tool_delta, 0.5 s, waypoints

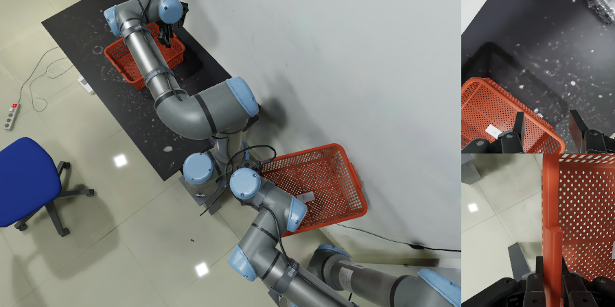R 112 965 183, 26 97 6, 94 -26 23, 14. L -245 912 814, 0 100 1, -15 1 -99, 45. Camera 1969, 0 94 34, 100 0 0

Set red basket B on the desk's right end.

R392572426500512459486 L641558442499500472501
